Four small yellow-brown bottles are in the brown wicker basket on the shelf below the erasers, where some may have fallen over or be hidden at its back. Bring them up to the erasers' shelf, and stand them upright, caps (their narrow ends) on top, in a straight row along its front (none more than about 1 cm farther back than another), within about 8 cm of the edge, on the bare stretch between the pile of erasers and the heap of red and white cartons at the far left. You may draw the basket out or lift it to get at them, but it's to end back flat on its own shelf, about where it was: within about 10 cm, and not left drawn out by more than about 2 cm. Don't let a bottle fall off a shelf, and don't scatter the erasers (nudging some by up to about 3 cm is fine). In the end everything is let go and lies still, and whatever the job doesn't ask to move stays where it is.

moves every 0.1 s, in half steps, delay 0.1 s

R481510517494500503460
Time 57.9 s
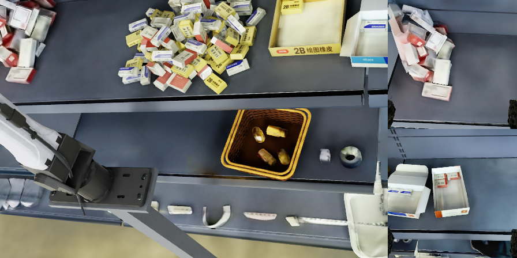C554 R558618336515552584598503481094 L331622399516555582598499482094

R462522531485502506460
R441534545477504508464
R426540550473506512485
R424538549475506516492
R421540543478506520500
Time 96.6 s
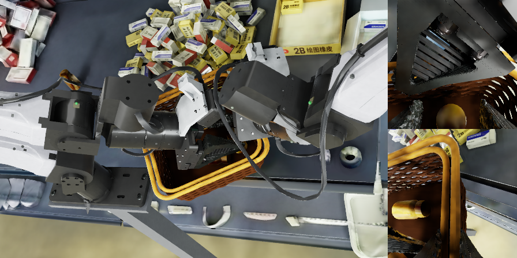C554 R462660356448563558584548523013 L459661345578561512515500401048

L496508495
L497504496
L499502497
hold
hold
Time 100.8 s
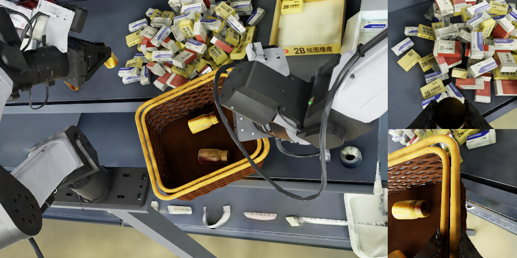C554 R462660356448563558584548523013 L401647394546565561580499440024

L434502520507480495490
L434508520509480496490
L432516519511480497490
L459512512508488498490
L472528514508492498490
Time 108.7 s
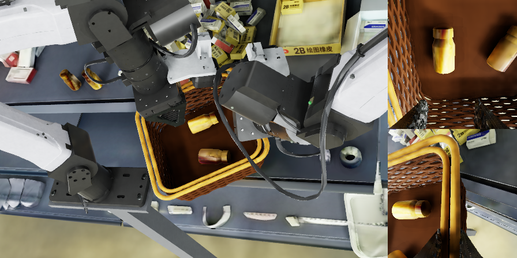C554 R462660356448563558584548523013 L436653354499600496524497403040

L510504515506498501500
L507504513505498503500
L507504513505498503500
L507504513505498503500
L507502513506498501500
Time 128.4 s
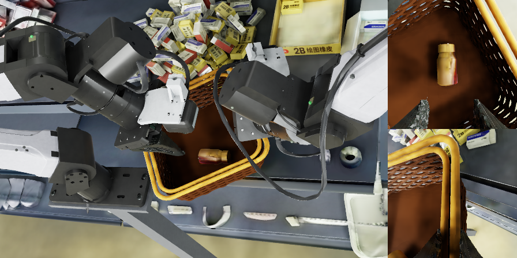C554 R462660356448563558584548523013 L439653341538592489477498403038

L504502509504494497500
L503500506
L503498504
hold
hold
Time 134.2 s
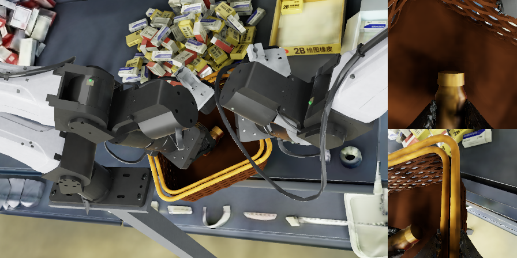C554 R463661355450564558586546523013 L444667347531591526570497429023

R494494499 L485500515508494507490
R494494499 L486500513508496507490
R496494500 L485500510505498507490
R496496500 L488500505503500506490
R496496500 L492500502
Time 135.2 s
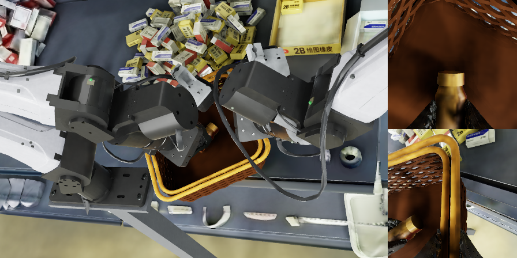C554 R462661355448563557585548524013 L442667349528591531572501431023

hold
L502500497498500499517
L502498497498500499517
L502500497498500499515
R505504498 L505496498
R510510499498500495490 L508496498
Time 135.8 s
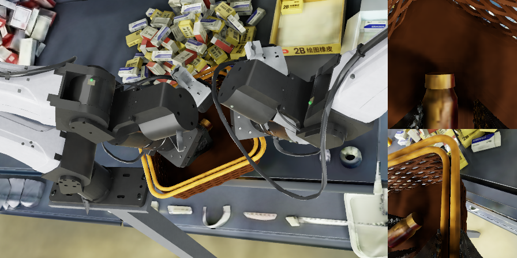C554 R461659356446561558583550524013 L441667350526591531572503431039

R510510499498500495490 L508496498
R508510498498500495490 L510496499488500505500
R509510496498500495490 L509494500481500514500
R509510496498500495490 L509494500474502522500
R508510498498500495490 L504498497469506526500
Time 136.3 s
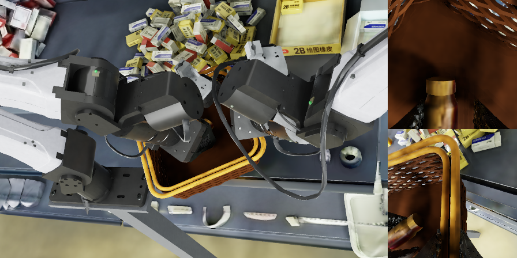C554 R461659356446561558583551524013 L443667350523594526574501433039

R508512498498500495490 L496506495467508530500
R508510498498500495490 L492508493466508532500
R507510499 L491510491465510533500
R505508498 L490508490464510532500
R503506499 L488506489473508524500
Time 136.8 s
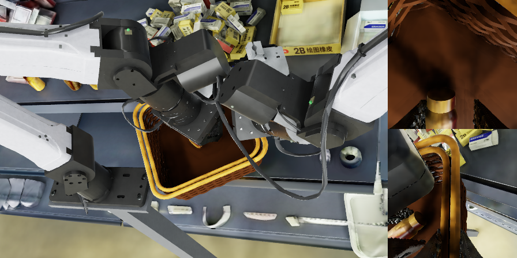C554 R461660356447562558584549523013 L445667352506599509575501433039

R503504499 L484504487482508515500
R502504501 L481502485488508509500
L483502489492506507500
L487502490494506506500
L488502493494504506500
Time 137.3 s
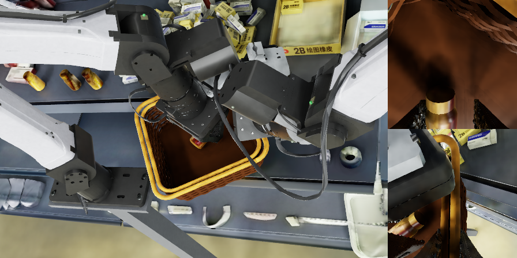C554 R462660355448563558584549523013 L445667351500600501573500432039

L491502495497502505500
L495502497
L498500499
hold
hold
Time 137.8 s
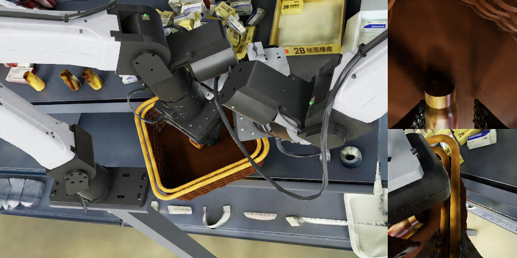C554 R462660355448563558584549523013 L443668351498600499572501431039

hold
hold
L500500500500500500461
L500500500500500500461
L500500500500500500477
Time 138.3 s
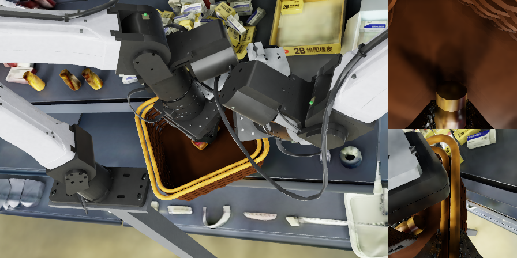C554 R462660355448563558584549523013 L443668351498600499572501431024

L500500500500500500476
L502500501500500500476
L496478495
L491454491
L482418483
L475390475
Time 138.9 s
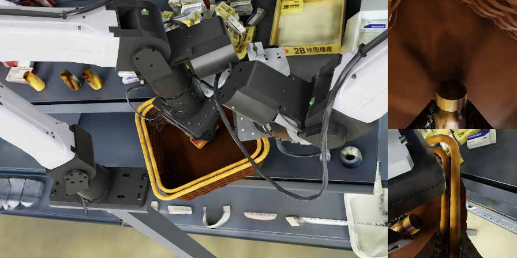C554 R462660355448563558584549523013 L443665351497600499572502431024

L453390494506496485490
L429404517509490475490
L411442544515486469490
L412474559520486468490
L422504562524490470490
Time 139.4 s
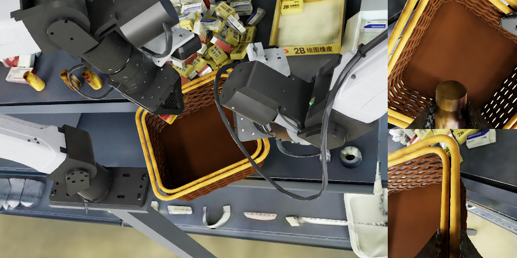C554 R462660355448563558584549523013 L436645354516599505575491435024

L439512564528492470490
L453510568533494466490
L470506575539494462490
L479502582542494462490
L485498588545496464490
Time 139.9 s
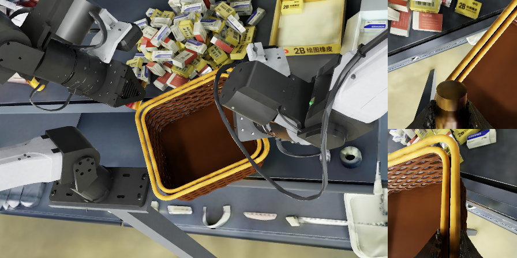C554 R462660355448563558584549523013 L420647366529593523583487446024

L501492569538504473490
L501488572540506474490
L497484579544504474490
L492486576541498475490
L487478577547502478490
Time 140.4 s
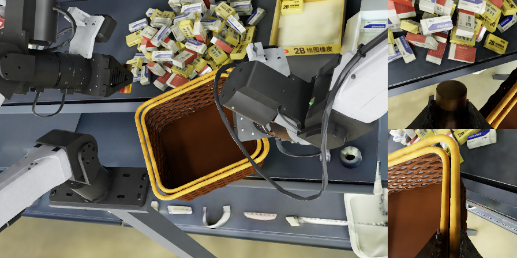C554 R462660355448563558584549523013 L413649377536585539587484453024

L483472580551504478490
L477472579549500482490
L472468576552502485490
L467460576553504486490
L459464573551502487490
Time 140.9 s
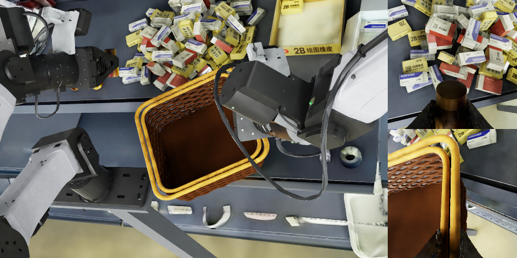C554 R462660355448563558584549523013 L404648389539571559590483460024

L450462566551502491490
L446458559554504493490
L442454555555502496490
L437454547556502499490
L436454540554504502490
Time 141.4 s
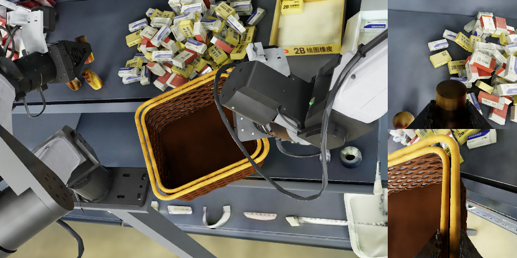C554 R462660355448563558584549523013 L390645399537555575593482468024

L428452535554502505490
L453458527546506507490
L453462519545508509490
L444468515544506511490
L425470511544502511490
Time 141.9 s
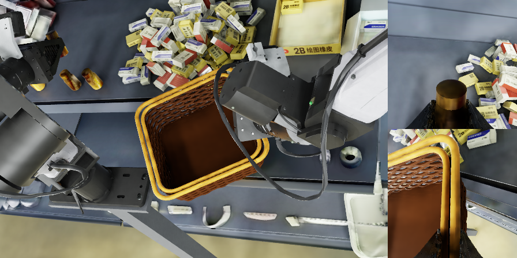C554 R462660355448563558584549523013 L376642403533539586594485471024

L449472510539504512490
L452480508540506515490
L447486509542506519490
L431508505540504515490
L452504503532504516490
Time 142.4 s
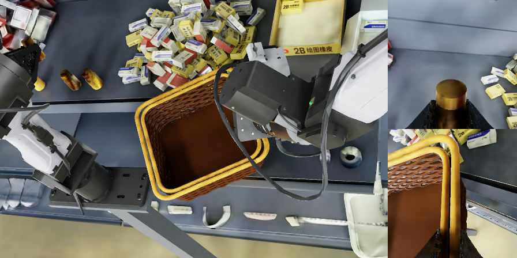C554 R462660355448563558584549523013 L361644405529526592596486474024

L474512506532508520490
L485524510529510523490
L486544508523508515490
L487538507521506516490
L491510504522504519490
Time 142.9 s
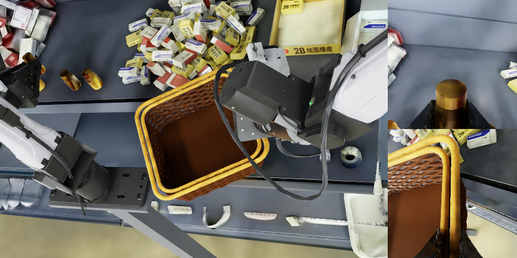C554 R462660355448563558584549523013 L354655406529519594596489473024

L501502503518504517490
L508502502516504513490
L511508501511504509490
L513510501510504506490
L513504501510504506490
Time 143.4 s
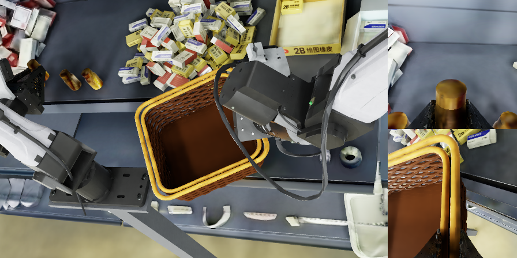C554 R462660355448563558584549523013 L352661407527516595596495473024

L514504499509504505490
L516502500509506505490
L518502501507506504490
L520502502507506504490
L518496501507506504490
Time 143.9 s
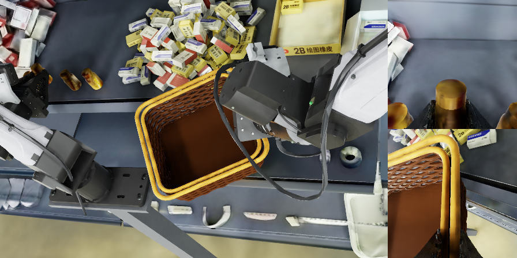C554 R462660355448563558584549523013 L352664408527515595596497473024

L516492500506504501490
L517490498506504501490
L517490498504504500490
L520492497504504500490
L520492497504504500490
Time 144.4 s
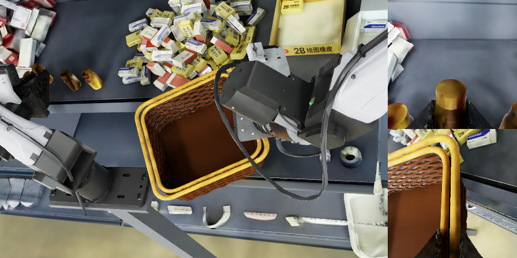C554 R462660355448563558584549523013 L352664408527514595596498473024

L517492498504504500490
L509492500
L504494500
L503496499
hold
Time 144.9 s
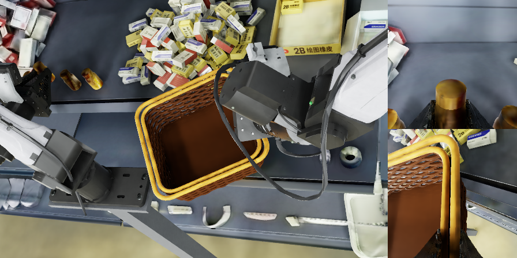C554 R462660355448563558584549523013 L354663408528513595596499472024

hold
hold
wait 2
L501512498
L499520497
L499524497
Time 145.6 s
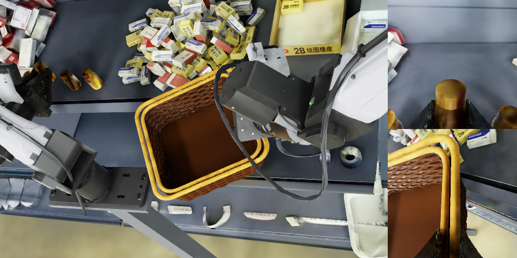C554 R462660355448563558584549523013 L354664408529512595596498471024

L497520498
L494514499502500508490
L493512501504500509490
L490512501504500509490
L490510501504500509490
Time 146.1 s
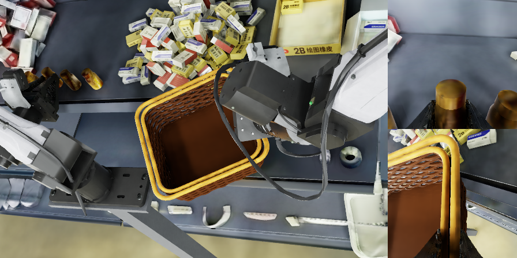C554 R462660355448563558584549523013 L355669407529513595596493471024

L487502502505500512490
L485496503507500513490
L485496503507500513490
L486496504505500512490
L486496504505500512490
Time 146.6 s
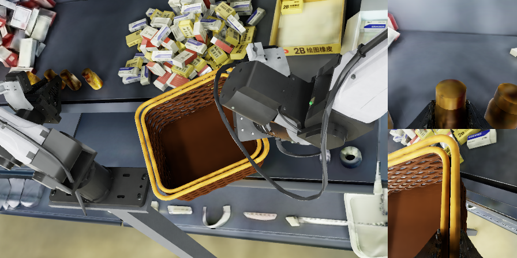C554 R462660355448563558584549523013 L356670407530513595595494471024

L489496503504500509490
L493498501
hold
hold
hold
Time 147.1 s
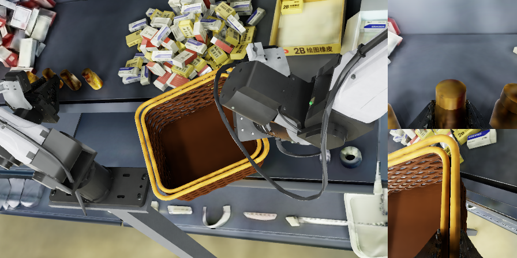C554 R462660355448563558584549523013 L355670408530513595595499470024

R510514490500504500490 L497500501498498499518
R522528478500506500490 L498500499499498497518
R537550466500512500490 L498500499499498497516
R551570457499518497490
R546558471501522498490
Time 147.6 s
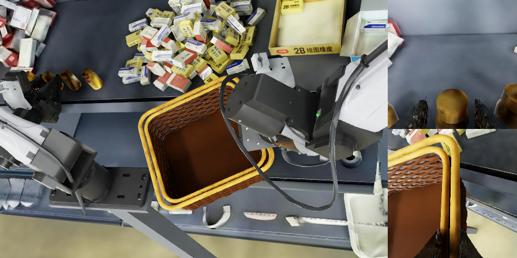C554 R463664351447563557584549524013 L354669408530512595595500470040

R539558478502526501490
R532558484503528506490
R533570477505530507490
R529580482504530505490 L498498487
R521578491505532507490 L493494476
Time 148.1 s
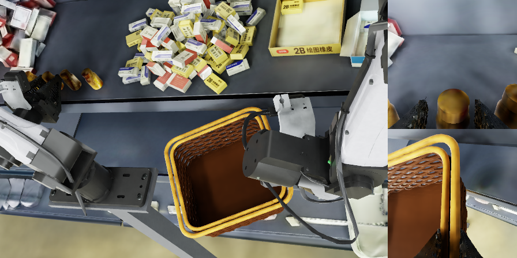C554 R468679343454566559587546517013 L354669407529512595596499471040

R513574501506532510490 L492490466
R508542507508528511490 L497484476
R496536520510528515490 L504474472503506504500
R486538533510530515490 L511468465500506500500
R489560540510534510490 L506456456
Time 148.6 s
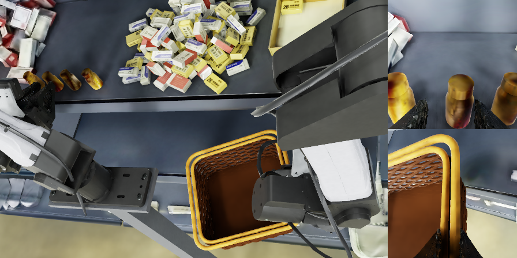C554 R469695340460567563589545508013 L351668402527513595596499473040

R507546533509528505490 L512464466
R515544543510530503490 L531454469499508493500
R517546555510532503490 L539436471502506492500
R516564566511536501490 L540416474503506495500
R525548553510528499490 L533430482504504493500
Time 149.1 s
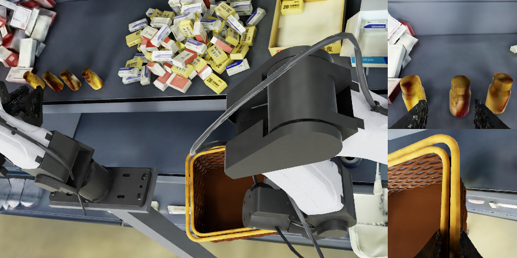C554 R464708345465565567587549498013 L349662397527515595596501473040

R529546551511528497490 L529434489504504493500
R527548554511528497490 L533434491503504490500
R521564565509530496490 L527424492504504493500
R533548552510526494490 L519434495505502496500
R540548552509526491490 L516452495505502496500
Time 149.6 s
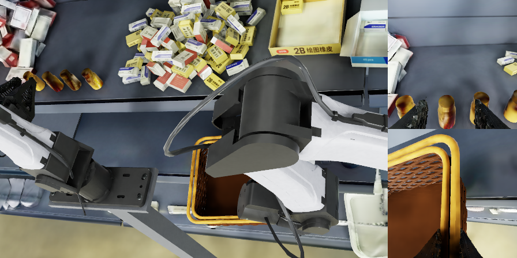C554 R462719352471564571586551489013 L352653395529515595596501471040

R538554551509526491490 L515468497504500493500
R534568562508530493490 L511474497503500495500
R540550552508526490490 L508474498
R547550551508526490490 L507476499
R545554550507524488490 L507478499
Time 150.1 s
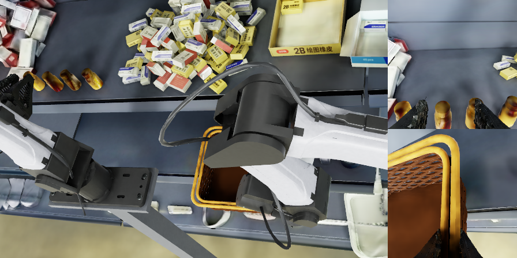C554 R461731362478564574583552480013 L354650395529514595596500470040

R543570558507526488490 L504484500
R550556546505524487490 L504492500
R555556545504522484490
R554560546504522484490
R554574555504522481490
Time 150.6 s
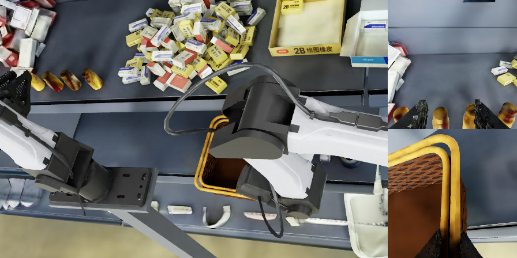C554 R460741371483563576579554473013 L354647394529513595596499471040

R560560540502520480490
R564560540501516478490
R563562539499514477490
R555566545501512478490
R557554529498512478490
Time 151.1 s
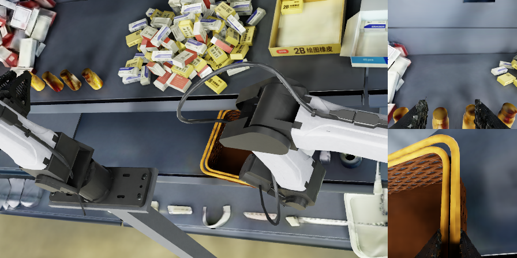C554 R461751382488561578576556467013 L354647394529513595596499471040

R556546522497508477490
R550542517497504477490
R547540519496504479490
R549540516495504481490
R547536510495504481490
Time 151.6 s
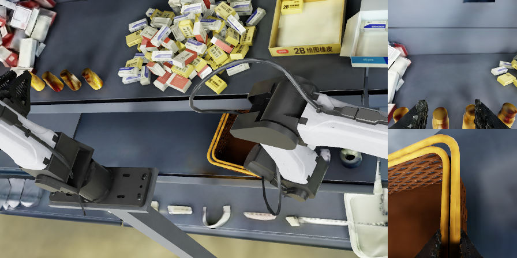C554 R464756389492560580576555466013 L354647394529513595596499471040

R543532501494502483490
R540532497494502483490
R539534496495502484490
R538538498494504485490
R540540497494504485490
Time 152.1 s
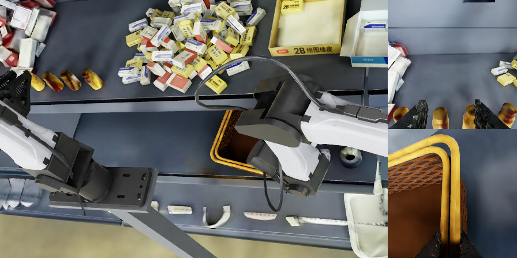C554 R465759391492560579577554466013 L354647394529513595596499471040

R541534496494504485490
R541530493494504485490
R539524492494504485490
R534522492496504486490
R534520492496504486490
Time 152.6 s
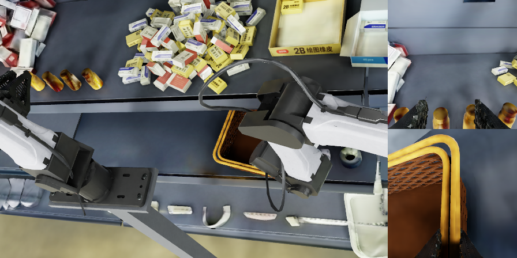C554 R465761392492561579577554466013 L354647395529513595596499471040

R536520493496504486490
R536518493496504486490
R531514494495504488490
R521508496499504490490
R514504496499504493490
